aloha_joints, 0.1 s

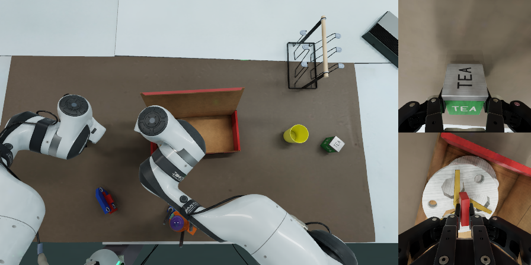R joints 35 41 11 -68 -9 108 -68, 552 97 107, 1 -1 -100, 90 43 0, 15. L joints -28 20 23 -115 21 123 59, 562 488 39, -14 43 -89, -96 -28 1, 50. Camera 458 11 882, 15 -2 -99, 1 -100 2
[-0.482, 0.344, 0.403, -2.004, 0.374, 2.149, 1.027, 0.57, 0.603, 0.713, 0.190, -1.180, -0.163, 1.893, -1.189, 0.17]

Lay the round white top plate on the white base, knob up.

[-0.461, 0.276, 0.400, -2.006, 0.329, 2.129, 1.099, 0.11, 0.593, 0.735, 0.202, -1.120, -0.153, 1.850, -1.203, 0.00]
